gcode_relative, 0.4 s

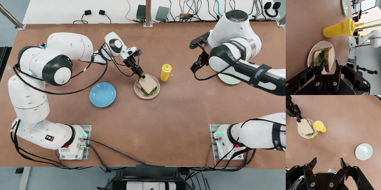R 342 -278 319, 0 0 -100, 50 -86 0, 88. L 399 50 106, -55 -59 -59, -45 -39 80, 45. Camera -59 32 1042, 32 1 -95, -1 -100 -2

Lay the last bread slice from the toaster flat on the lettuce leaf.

T1 G91 G1 X0.0 Y0.0 Z0.0 A0.0 B0.0 C0.0 S88.4
T2 G91 G1 X12.3 Y11.1 Z-1.0 A7.3 B-7.6 C0.0 S45.5
